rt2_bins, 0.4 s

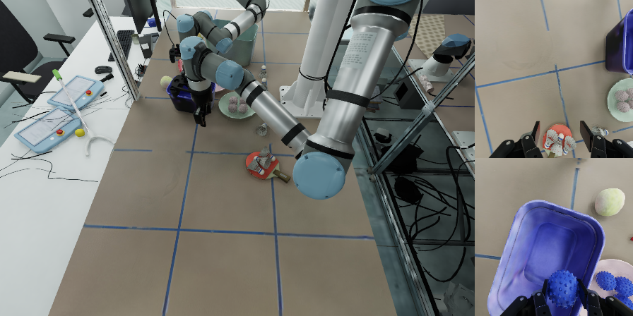R 621 21 155, 1 -1 -100, 12 -99 1, 53. L 501 444 297, -2 -7 -100, -22 -97 7, 69. Camera 369 1119 988, 0 -58 -82, -100 -2 1

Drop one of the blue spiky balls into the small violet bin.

0 132 137 105 128 128 128 220 128 128 128 128 128 128 51
